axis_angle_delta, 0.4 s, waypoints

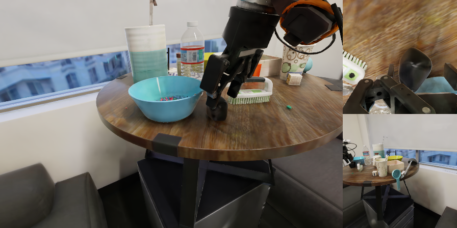R 408 227 48, 25 5 -97, -13 99 2, 70. Camera 197 490 193, 74 -48 -47, -57 -82 -6

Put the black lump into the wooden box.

position: 1.2 -0.4 -1.7; rotation: -0.86 -0.50 0.08 1.3; gripper: 7.0
